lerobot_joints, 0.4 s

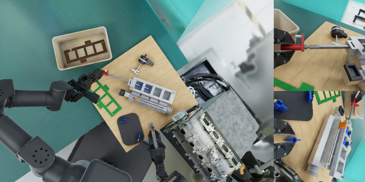R joints -19 -70 90 -120 -40 -9 -29, 263 -128 67, 62 53 -58, 65 -76 0, 19. L joints -63 79 -112 -123 9 30 16, 405 289 96, 71 -22 -66, -70 -12 -71, 16. Camera 356 33 1532, 4 3 -100, 50 -87 0
{"right_j1.pos": -18.6, "right_j2.pos": -70.4, "right_j3.pos": 89.9, "right_j4.pos": -120.4, "right_j5.pos": -39.6, "right_j6.pos": -9.4, "right_j7.pos": -29.3, "right_grip.pos": 18, "left_j1.pos": -63.1, "left_j2.pos": 79.2, "left_j3.pos": -112.2, "left_j4.pos": -123.5, "left_j5.pos": 9.4, "left_j6.pos": 30.1, "left_j7.pos": 16.1, "left_grip.pos": 15}

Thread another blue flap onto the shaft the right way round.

{"right_j1.pos": -17.8, "right_j2.pos": -67.4, "right_j3.pos": 90.1, "right_j4.pos": -115.6, "right_j5.pos": -39.0, "right_j6.pos": -11.2, "right_j7.pos": -28.6, "right_grip.pos": 19, "left_j1.pos": -63.1, "left_j2.pos": 79.2, "left_j3.pos": -112.2, "left_j4.pos": -123.5, "left_j5.pos": 9.4, "left_j6.pos": 30.1, "left_j7.pos": 16.1, "left_grip.pos": 0}
